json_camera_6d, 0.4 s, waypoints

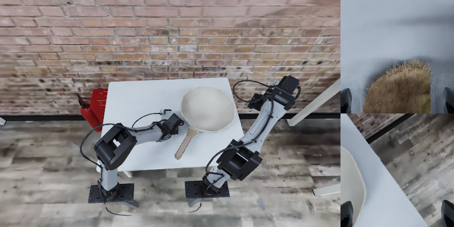R 415 -21 816, 25 9 96, 85 46 -27, 87. L -25 68 1029, -2 -13 99, 100 0 2, 87. Camera 950, 1 -51 -86
{"right": {"position": [0.415, -0.021, 0.816], "rotation": [0.471, -0.881, -0.041, 0.845, 0.464, -0.265], "gripper": 0.087}, "left": {"position": [-0.025, 0.068, 1.029], "rotation": [-0.001, -0.992, -0.130, 1.000, -0.003, 0.020], "gripper": 0.087}}

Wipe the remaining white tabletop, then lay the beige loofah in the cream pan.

{"right": {"position": [0.415, -0.021, 0.816], "rotation": [0.470, -0.882, -0.042, 0.845, 0.464, -0.265], "gripper": 0.088}, "left": {"position": [-0.023, 0.069, 1.030], "rotation": [0.002, -0.992, -0.130, 1.000, -0.001, 0.018], "gripper": 0.088}}
